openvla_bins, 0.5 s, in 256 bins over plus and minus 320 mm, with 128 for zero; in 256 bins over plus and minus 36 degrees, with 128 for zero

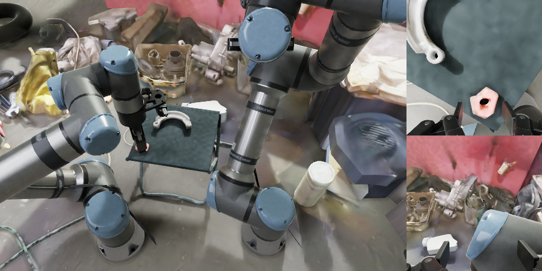R 140 -224 709, 16 -25 95, 99 5 -16, 88. L -196 23 871, -2 63 78, 39 72 -58, 56. Camera 971, 2 -63 -78

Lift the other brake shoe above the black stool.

128 128 128 128 128 128 255 116 122 123 127 124 125 165
